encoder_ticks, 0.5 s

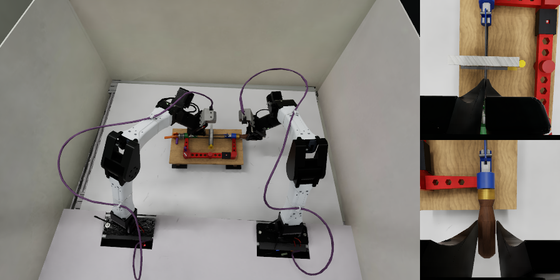R joints 6 119 96 -63 -45 -83, 393 -167 99, -2 71 -70, 100 2 -1, 26. L joints -26 115 94 -41 40 51, 385 25 118, 3 -74 -67, -100 -5 1, 2. Camera -108 -23 984, 47 2 -88, 5 -100 0
2120,3399,3138,1326,1540,1102,26,1754,3356,3116,1582,2501,2634,2

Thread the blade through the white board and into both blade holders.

2120,3399,3138,1326,1540,1102,14,1756,3358,3103,1599,2508,2642,0
